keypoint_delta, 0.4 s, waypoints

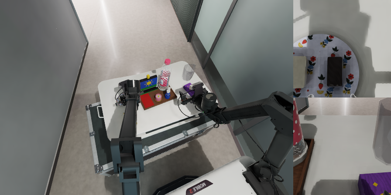R 247 630 481, -37 26 89, 92 -1 39, 87. L -115 654 444, -31 77 56, 88 0 48, 30. Camera 709, 0 83 56, 100 0 0

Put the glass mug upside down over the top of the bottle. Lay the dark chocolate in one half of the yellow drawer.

R570514612494457508503460509 L496506504497500498505500502
